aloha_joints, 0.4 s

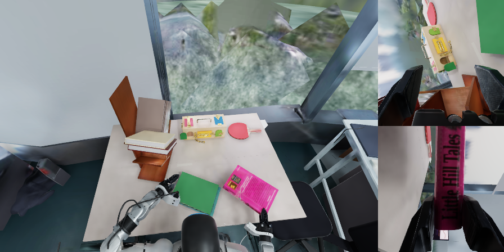R joints 58 -48 -12 -31 -34 11 -37, 173 -326 115, 98 -22 -1, 1 0 100, 28. L joints -66 102 -45 -35 -13 -1 -24, 298 94 238, 68 -58 -45, -28 36 -89, 61. Camera -43 20 1044, 65 0 -76, -4 -100 -3
[-1.145, 1.788, -0.781, -0.618, -0.231, -0.010, -0.422, 0.73, 1.010, -0.844, -0.214, -0.534, -0.595, 0.184, -0.647, 0.33]

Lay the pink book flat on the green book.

[-1.438, 1.480, -0.749, -0.733, -0.140, 0.558, -0.703, 0.74, 0.994, -0.899, -0.162, -0.580, -0.663, 0.144, -0.633, 0.00]
